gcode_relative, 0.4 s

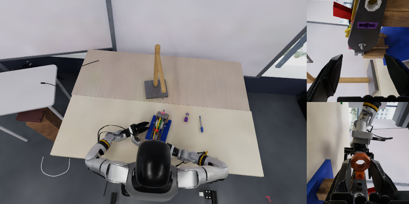R 177 -1 85, 27 96 -1, -3 2 100, 28. L 284 47 86, 44 -90 -2, -4 0 -100, 63. Camera -91 8 1041, 49 1 -87, 7 -100 2

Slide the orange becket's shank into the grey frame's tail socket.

T1 G91 G1 X7.7 Y-2.3 Z0.1 A0.1 B0.2 C-0.1 S15.8
T2 G91 G1 X0.0 Y0.0 Z0.0 A0.0 B0.0 C0.0 S63.0
